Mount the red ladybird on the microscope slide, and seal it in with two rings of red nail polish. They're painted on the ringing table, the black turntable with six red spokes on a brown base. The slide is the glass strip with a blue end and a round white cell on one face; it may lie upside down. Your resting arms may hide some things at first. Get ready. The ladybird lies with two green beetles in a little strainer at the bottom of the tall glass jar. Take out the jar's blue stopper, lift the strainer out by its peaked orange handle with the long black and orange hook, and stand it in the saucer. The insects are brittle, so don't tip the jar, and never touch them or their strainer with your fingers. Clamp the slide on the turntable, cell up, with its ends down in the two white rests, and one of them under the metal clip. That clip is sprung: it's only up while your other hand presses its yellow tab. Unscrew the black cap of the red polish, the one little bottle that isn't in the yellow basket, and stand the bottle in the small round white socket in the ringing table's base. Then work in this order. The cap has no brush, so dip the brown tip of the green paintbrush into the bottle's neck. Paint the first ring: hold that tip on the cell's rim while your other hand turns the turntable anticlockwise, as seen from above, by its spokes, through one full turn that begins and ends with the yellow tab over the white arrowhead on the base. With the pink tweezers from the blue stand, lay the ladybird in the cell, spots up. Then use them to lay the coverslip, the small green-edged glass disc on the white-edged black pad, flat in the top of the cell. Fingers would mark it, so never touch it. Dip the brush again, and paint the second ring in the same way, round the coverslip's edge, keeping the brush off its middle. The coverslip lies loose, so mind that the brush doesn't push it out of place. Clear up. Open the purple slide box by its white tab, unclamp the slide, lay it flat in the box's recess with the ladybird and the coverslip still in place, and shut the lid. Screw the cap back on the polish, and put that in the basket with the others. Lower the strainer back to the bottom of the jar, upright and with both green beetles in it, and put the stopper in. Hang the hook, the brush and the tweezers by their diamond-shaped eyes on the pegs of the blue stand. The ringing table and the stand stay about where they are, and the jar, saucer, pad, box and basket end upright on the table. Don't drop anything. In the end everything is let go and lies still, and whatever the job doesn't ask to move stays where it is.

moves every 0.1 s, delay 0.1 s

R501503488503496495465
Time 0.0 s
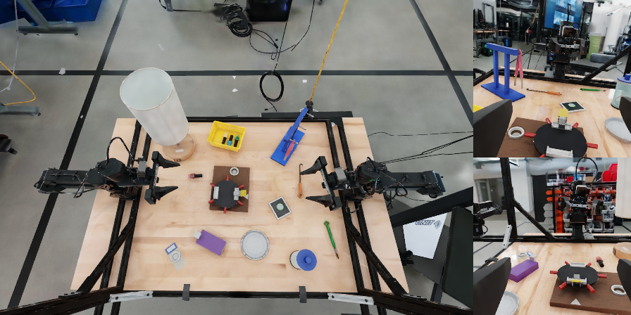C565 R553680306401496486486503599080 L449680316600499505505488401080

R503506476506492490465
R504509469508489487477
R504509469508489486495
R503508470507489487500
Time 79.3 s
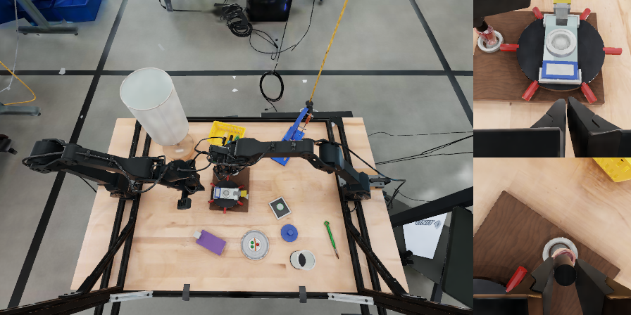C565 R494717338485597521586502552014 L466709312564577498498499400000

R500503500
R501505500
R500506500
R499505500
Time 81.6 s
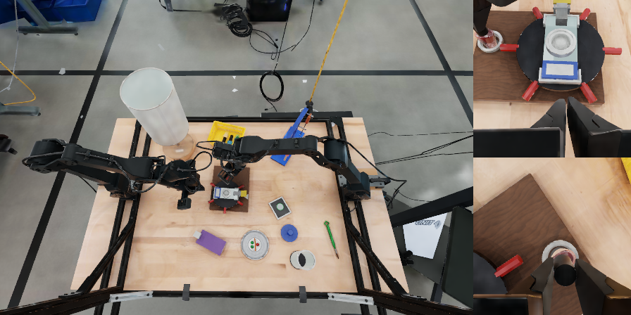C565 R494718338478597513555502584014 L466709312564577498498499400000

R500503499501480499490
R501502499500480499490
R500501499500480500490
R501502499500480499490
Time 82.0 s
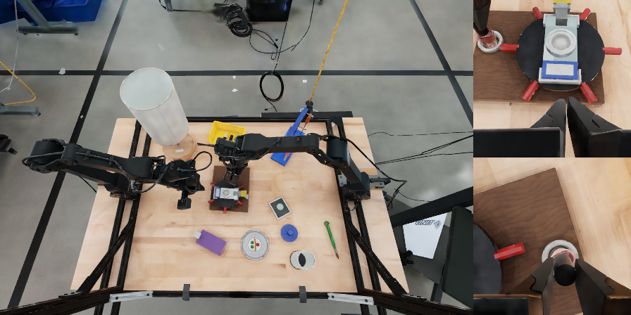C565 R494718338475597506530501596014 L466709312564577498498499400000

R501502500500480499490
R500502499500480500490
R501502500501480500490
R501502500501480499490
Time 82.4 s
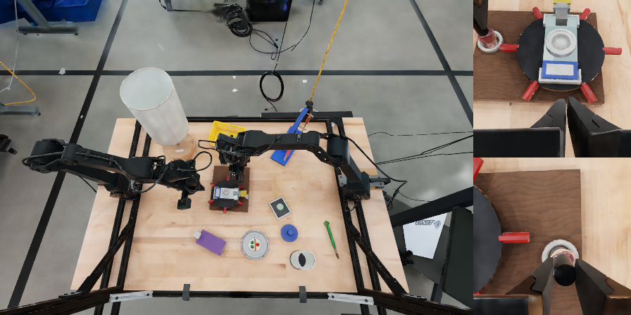C565 R495718338474597500502501600014 L466709312564577498498499400000

R501502499500480499490
R501502500500480499490
R501498499500488500490
R501493500500496500490
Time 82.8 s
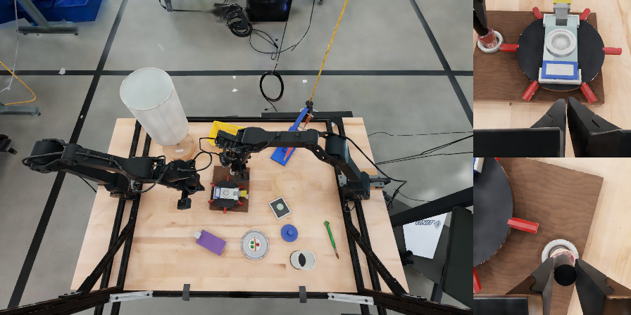C565 R495718338476597493477501597014 L466709312564577498498499400000

R501487500
R500481500
R499488500
R500496500
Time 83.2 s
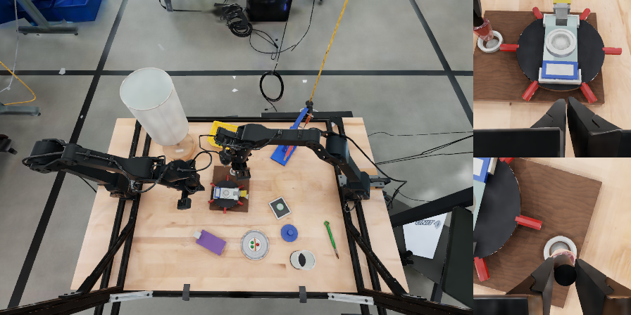C565 R495713338476597493478501597014 L466709312564577498498499400000

hold
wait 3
R499502501500506500490
R500504501500512500490
R500505501500517500490
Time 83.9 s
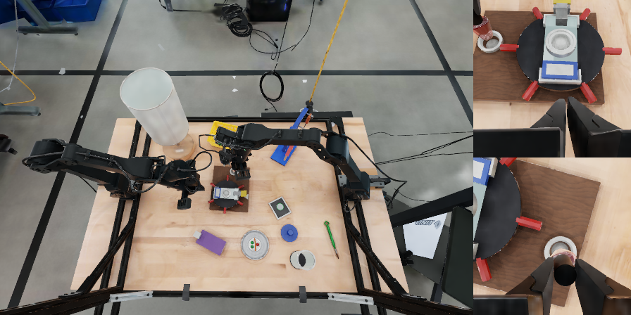C565 R495714338475597495485502599014 L466709312564577498498499400000

R500506500500518500490
R500505500499518500490
R500505500499517500490
R500505501500512500490
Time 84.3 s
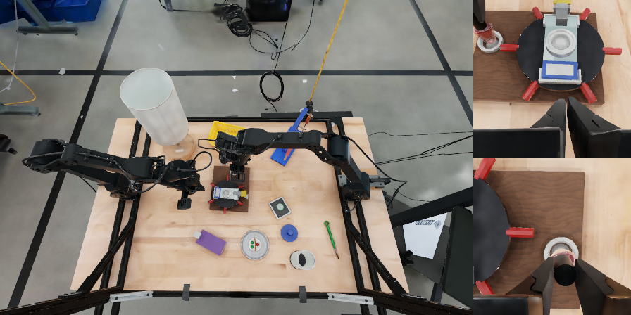C565 R495716337475597500509502600014 L466709312564577498498499400000

R500506501500507500490
R500504500
R500503500
R500504500
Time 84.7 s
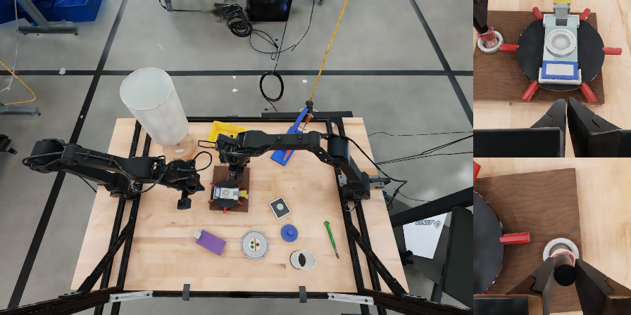C565 R495718337475597502515502599014 L466709312564577498498499400000

R500506500
R500505500
R500502500
R500502500
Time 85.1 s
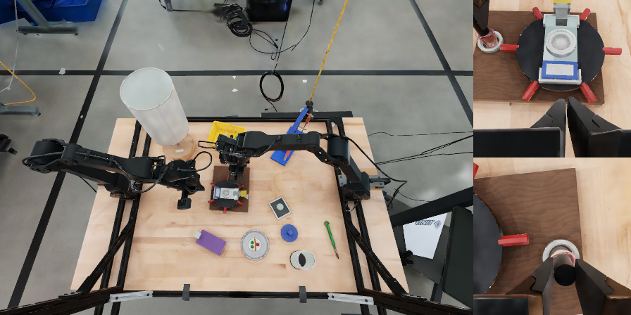C565 R495718338474597502515502599014 L466709312564577498498499400000

R500503500
R501503500
R501503500
R501503500
R501502500
R501502500
R501503500
R501504500500498499490
R501505500500493499490
R501504500500490499490
R501504500500487499490
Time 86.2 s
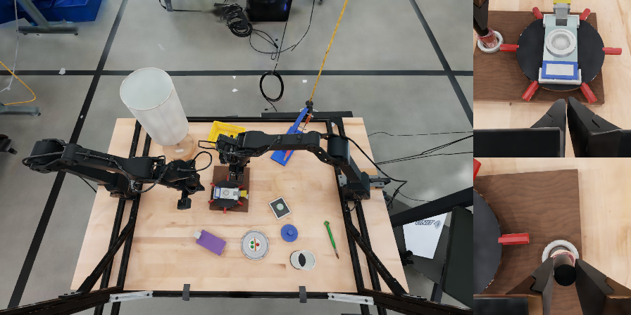C565 R494718338474597500506501600014 L466709312564577498498499400000

R501503499500486499490
R501504499500485499490
R501504499500486499490
R501504499500486499490
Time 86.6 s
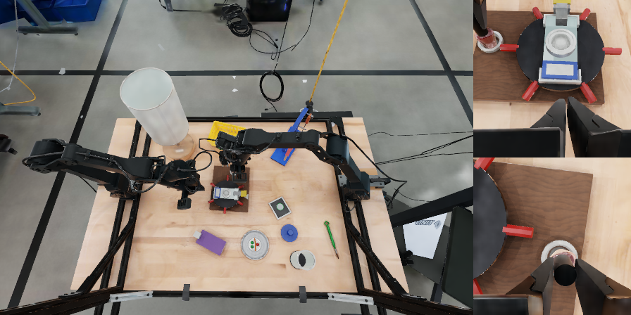C565 R495718338474597496488501599014 L466709312564577498498499400000

R501503499500485499490
R502503500500485499490
R502504500500486499490
R501504499500486499490
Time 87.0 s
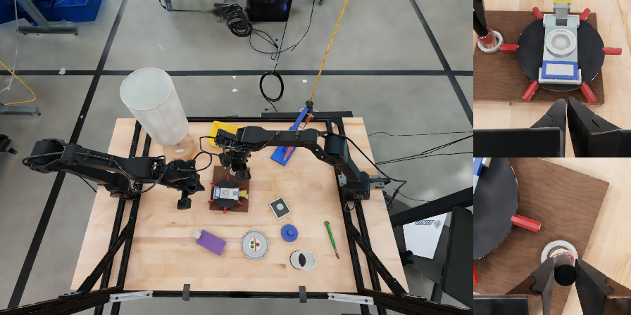C565 R495718338476597491468501595014 L466709312564577498498499400000

R501503500501486499490
R501504499500485499490
R501503500500485499490
R502503500500486499490
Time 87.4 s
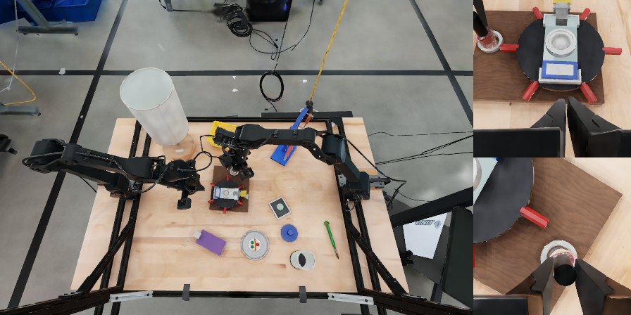C565 R495718338478597486450501586014 L466709312564577498498499400000

R502504499500486499490
R502503499500485499490
R502503500500485499490
R501504500500486499490
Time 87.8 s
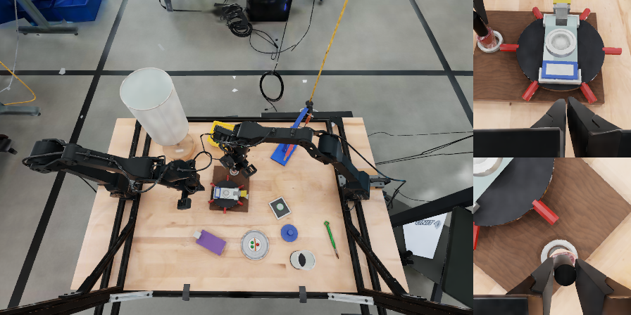C565 R495718338481597482433501574014 L466709312564577498498499400000

R502504500500486499490
R502503500501486499490
R501503500501486499490
R501504500500491499490
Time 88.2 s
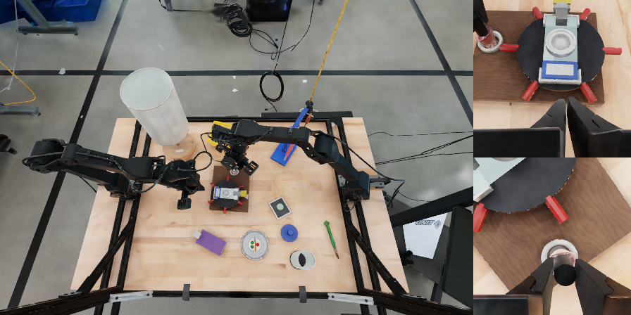C565 R495718338485597479419500559014 L466709312564577498498499400000

R501503500500497499490
R502504500
R501504500
R501503499
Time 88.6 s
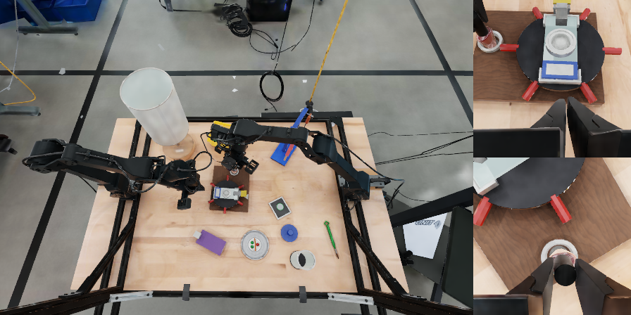C565 R495718338486597479418500557014 L466709312564577498498499400000

R501503499
R501503500
R501503500
R501503500499497499490
R501501500500495500490
R502501500500494499490
R502500500500494499490
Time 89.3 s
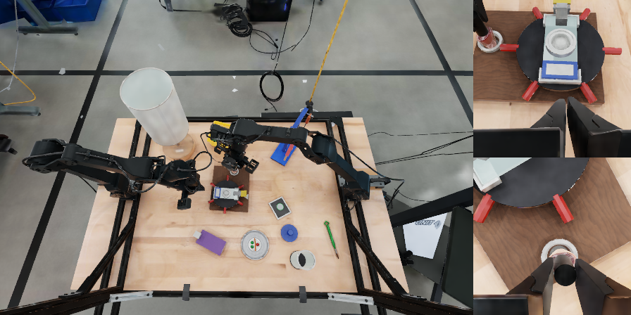C565 R495718338487597479415500553014 L466709312564577498498499400000

R501499500500494499490
R501498499500494500490
R500496500500496500490
R500495500
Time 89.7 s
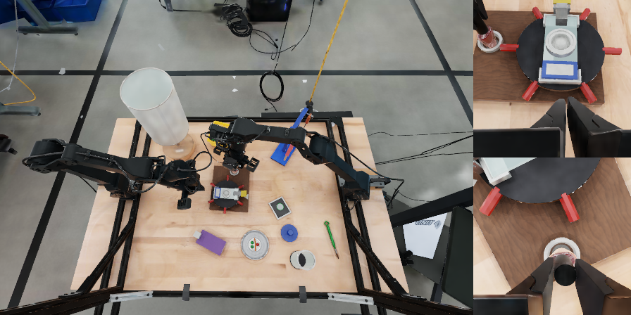C565 R496718338489597478411501546014 L466709312564577498498499400000

R500493500
R501493500
R500491500
R501490500
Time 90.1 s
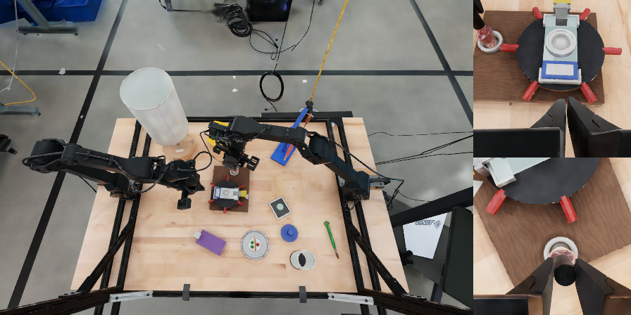C565 R496714338490597477411501546014 L466709312564577498498499400000

R500494500
hold
hold
hold
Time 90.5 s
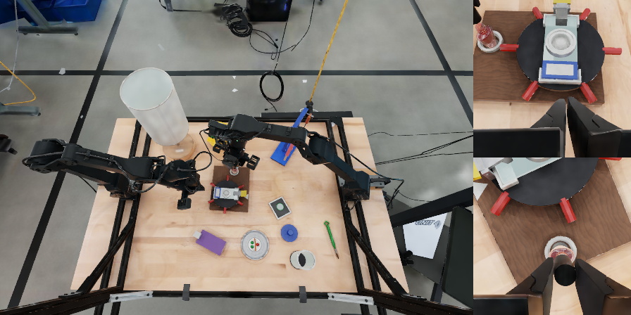C565 R496713338490597477411501546014 L466709312564577498498499400000

hold
R497501501500506500490
R494500501500513500490
R492501501499517500490
R492501501500518500490
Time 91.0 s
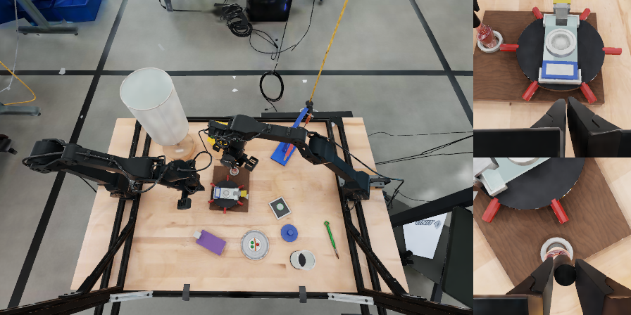C565 R494713338487597479419501558014 L466709312564577498498499400000

R492502501500519500490
R491501502500520500490
R491501502499519500490
R491500501499519500490
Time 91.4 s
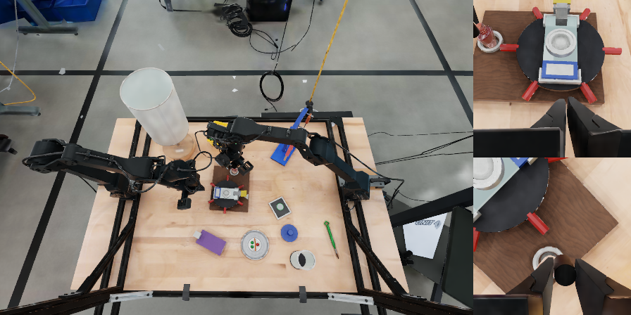C565 R490714338481597483437502578014 L466709312564577498498499400000

R492501501500519500490
R491501501500519500490
R491502502500519500490
R492502501500519500490
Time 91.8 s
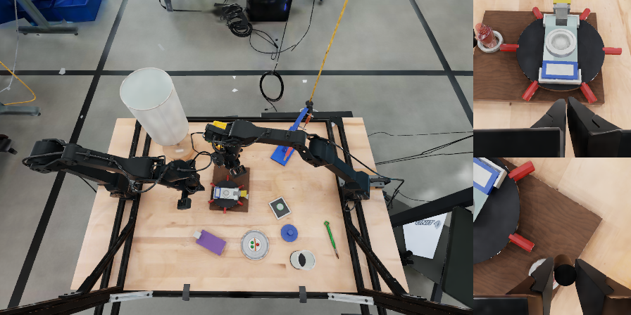C565 R487715339478597488460502592014 L466709312564577498498499400000

R492501502500519500490
R492501502499519500490
R492506502499519500490
R492510501500519500490
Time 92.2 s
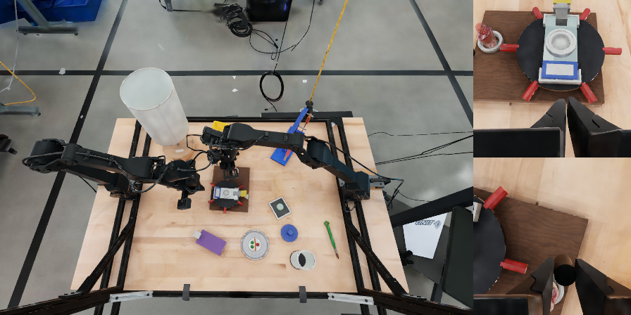C565 R483715339475597494485502599014 L466709312564577498498499400000

R495514500500511500490
R498514500500504500490
R500512500
R500509500
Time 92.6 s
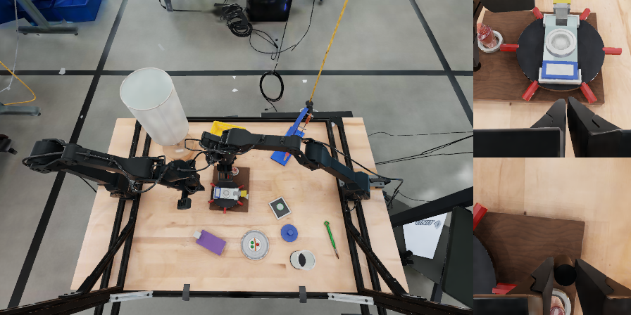C565 R482721339475597498495501600014 L466709312564577498498499400000

R500508500
R500504500
R500504500
R500504500
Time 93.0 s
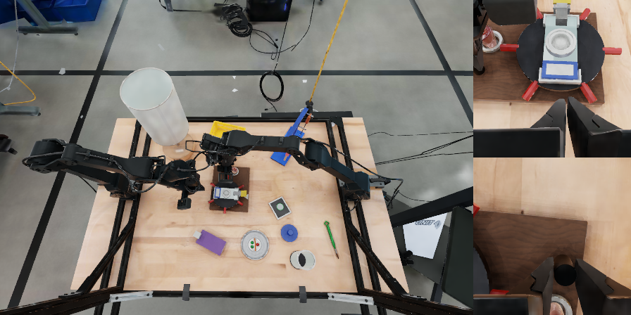C565 R482723339475597498495501600014 L466709312564577498498499400000

R500506500
R500506500
R501505500
R500503500500500500519
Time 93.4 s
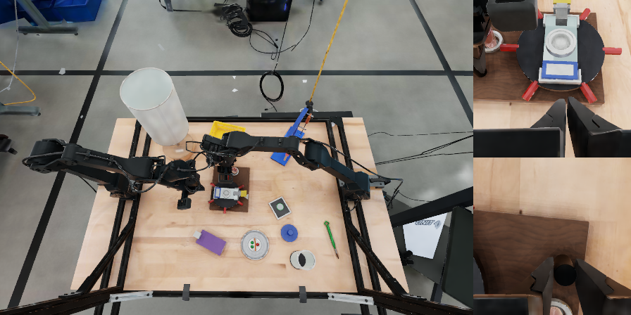C565 R482725339475597498495501600015 L466709312564577498498499400000

R500502500500500499519
R500501500500500499515
hold
hold
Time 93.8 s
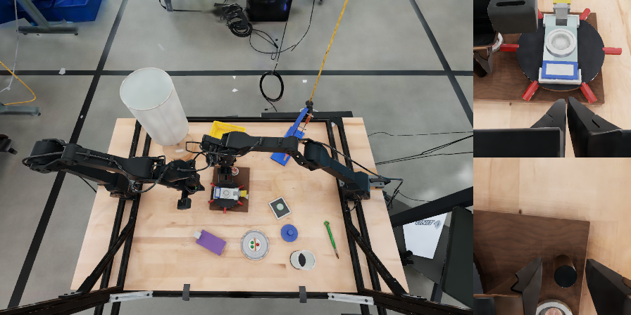C565 R482725339475597498495501600031 L466709312564577498498499400000

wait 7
R505486500
R508473500
R518471494498504498500
R526478488496508496500
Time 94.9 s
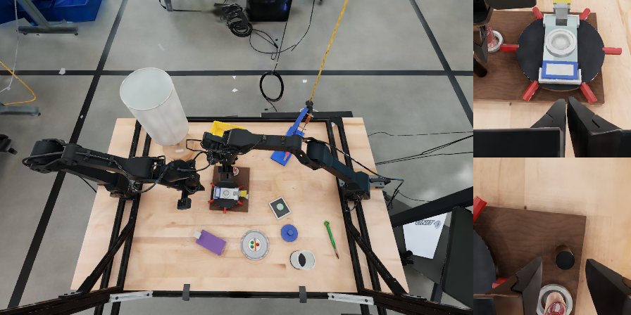C565 R485717339476597498497502600031 L466709312564577498498499400000

R525486486496509496500
R526489485496509495500
R530492483495510494500
R529494482495510494500
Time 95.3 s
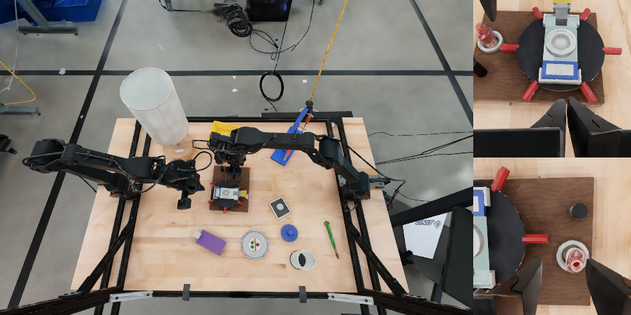C565 R497712332484598494513508599031 L466709312564577498498499400000

R528494482495511495500
R531495482495511494500
R529496483495511494500
R529497482495510495500
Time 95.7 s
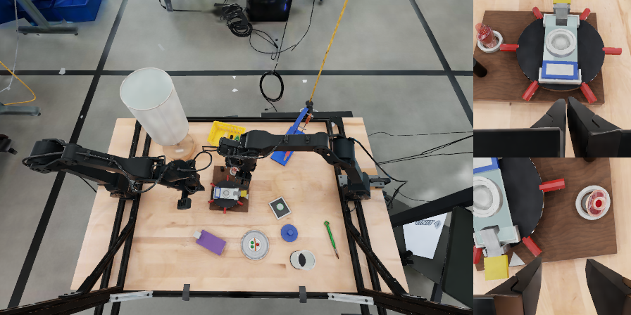C565 R507710326490599491527512596031 L466709312564577498498499400000

R531497481495511494500
R529498482495510494500
R529498483495511495500
R531499481495511494500
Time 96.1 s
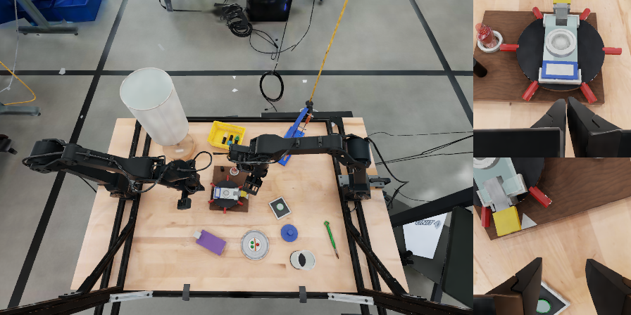C565 R519709319495599486541515590031 L466709312564577498498499400000

R526499484496510495500
R524500485496509495500
R526500485495509495500
R530502482495511494500
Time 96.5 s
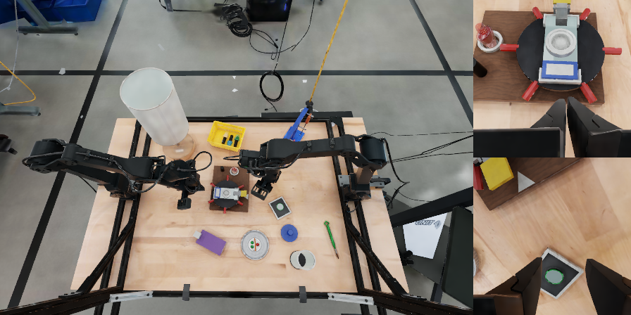C565 R529709312500598480554517582031 L466709312564577498498499400000

R531502481495512494500
R527502483495510495500
R527503483495510495500
R530504482495511494500
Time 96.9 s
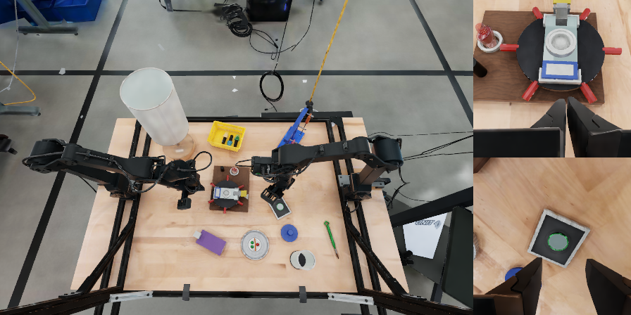C565 R541709305504596474567517573031 L466709312564577498498499400000

R529504483496510494500
R528505483495510494500
R529506482495511495500
R529506483495511495500
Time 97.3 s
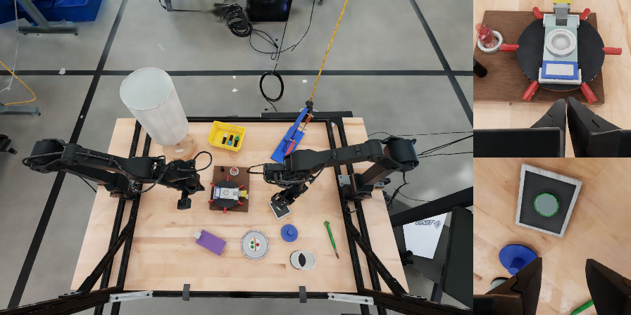C565 R552711298507594467578515560031 L466709312564577498498499400000

R528507483495510494500
R530508482495511494500
R529508482495511494500
R528509482495511494500
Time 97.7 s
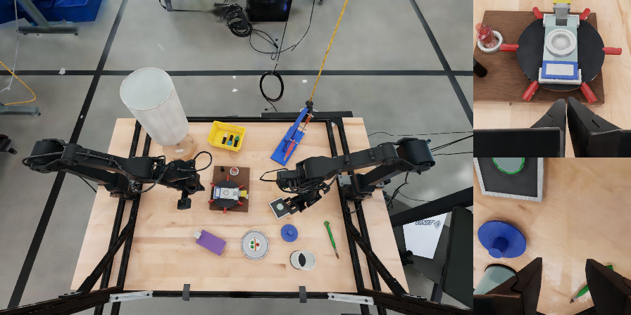C565 R564714292509591460588512547031 L466709312564577498498499400000

R529510482495510494500
R529510483496510494500
R527510483496510495500
R524510485496509495500
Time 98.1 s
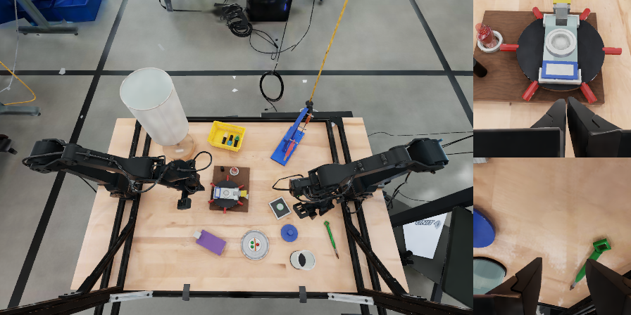C565 R575718285510588454594507534031 L466709312564577498498499400000

R521509487496508496500
R517507489497507497500
R511504493498504498500
R509504495498503498500
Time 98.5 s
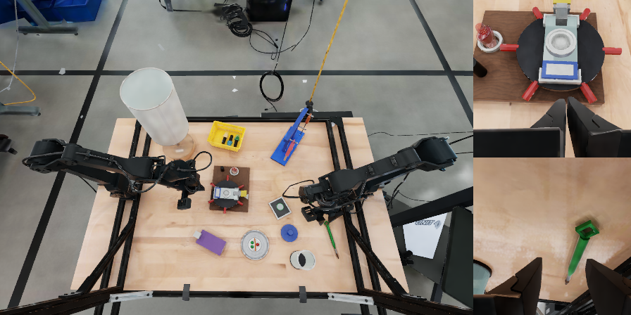C565 R581721281509586449597504524031 L466709312564577498498499400000

R508504495498503498500
R508504495498503498500
R506503496
R506503497499501500500
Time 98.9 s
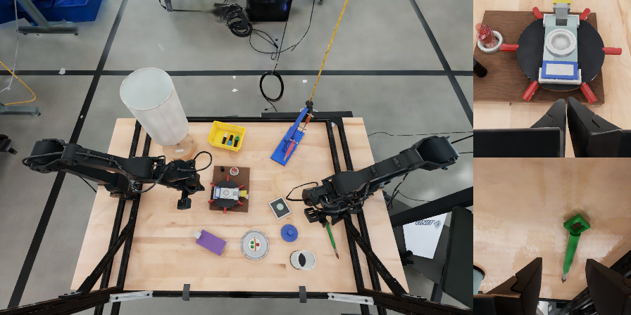C565 R585723279509584447598503521031 L466709312564577498498499400000

R505502497500502499500
R504502498
R504502497499501499500
R504502498
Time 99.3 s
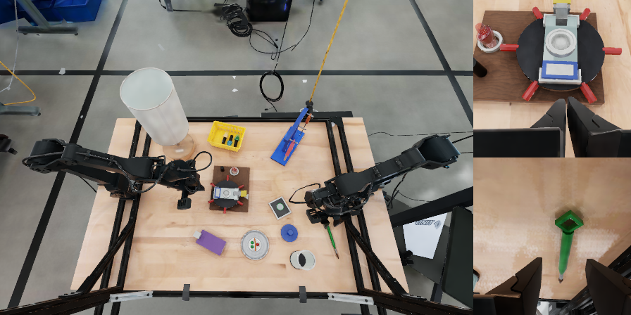C565 R586724278509584447598502519031 L466709312564577498498499400000

R503501498499501500500
hold
hold
hold
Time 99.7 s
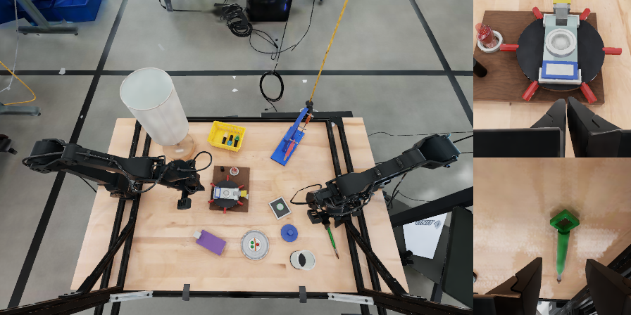C565 R587724278508584446598501517031 L466709312564577498498499400000

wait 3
R501505497
R501509495
R501509495
R501505497
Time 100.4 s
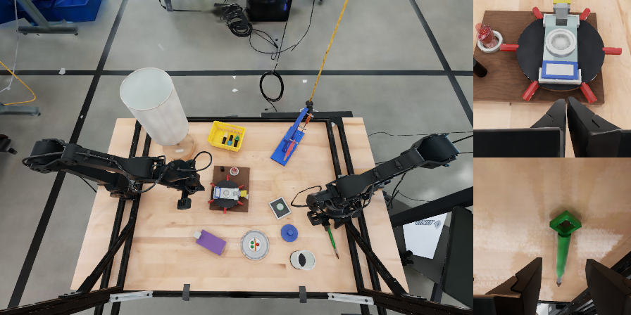C565 R587726276508583446598502518031 L466709312564577498498499400000

R501504497
R500505497
R500505497
R501505498
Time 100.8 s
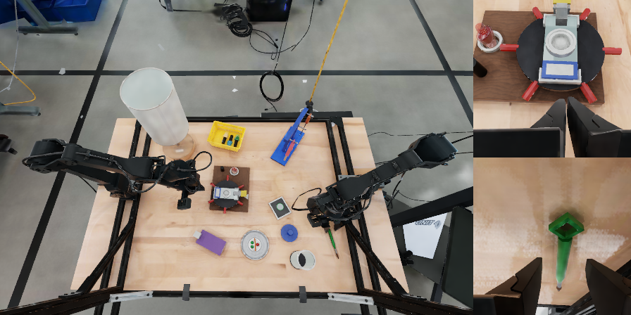C565 R587728275508584446598502518031 L466709312564577498498499400000

R500504498
R501504498
R500503498
R500502499500500500469
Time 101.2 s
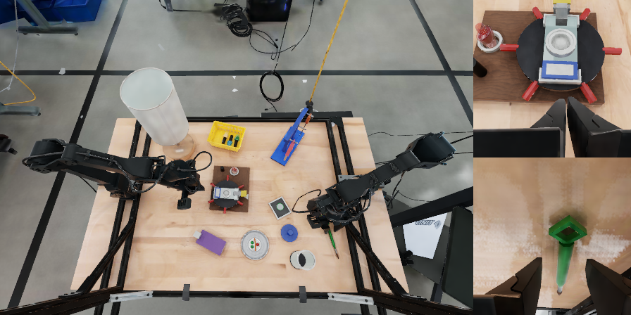C565 R588729274508584446598502518031 L466709312564577498498499400000

R500501500500500500469
R500500500500500500481
R500500500500500500492
R500500500500500500492
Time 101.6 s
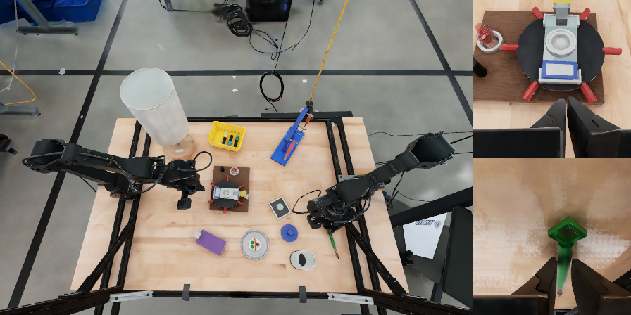C565 R587730274508583446598502518009 L466709312564577498498499400000

R500500500500500500492
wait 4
R500487501
R499473501501500500492
R488465509505497504492
R479463516509494508492
R469464522511491512492
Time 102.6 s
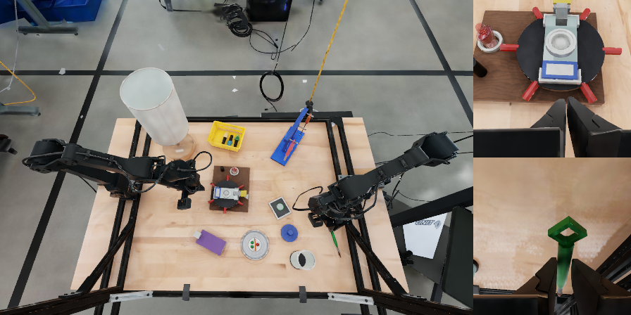C565 R583717277506587451597506522009 L466709312564577498498499400000

R468465523512491512492
R465468524513491512492
R466470524513490512492
R466473525513490512492
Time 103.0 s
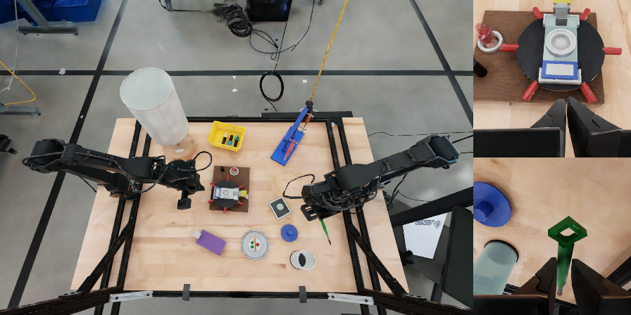C565 R568703287495595468591518538009 L466709312564577498498499400000

R466474525513490512492
R468478523512491512492
R471482522511492511492
R478487517509494508492
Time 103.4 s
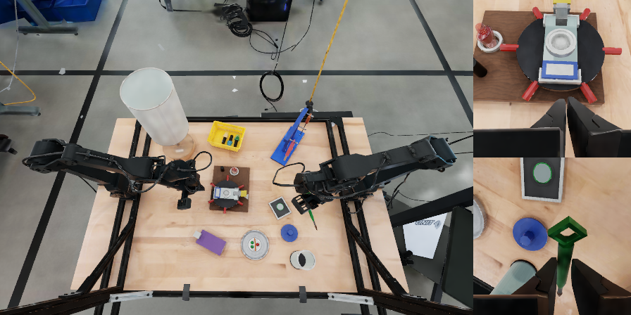C565 R557695295484597480583524551009 L466709312564577498498499400000

R477487517509494508492
R474487518510493509492
R478489515508494508492
R477490516508494508492
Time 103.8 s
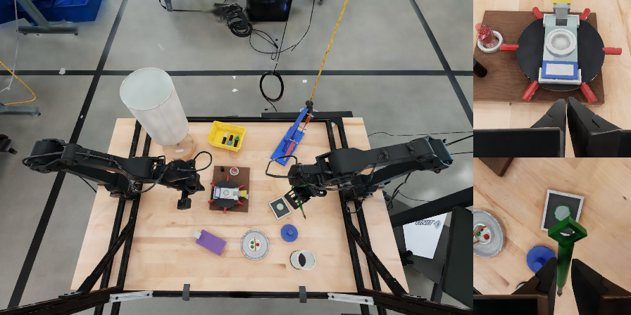C565 R548691301474596490574526562010 L466709312564577498498499400000

R474490519510493509492
R478492516508494508492
R478493516509494508492
R473493519510493509492
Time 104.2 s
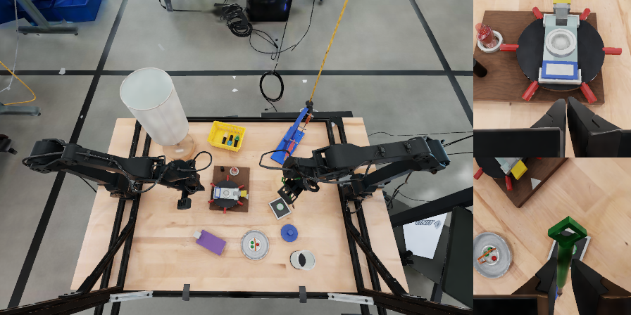C565 R540688307465594498566527570010 L466709312564577498498499400000

R478494515508494507492
R478495515508494508492
R474496518510493510492
R481498514508495507492
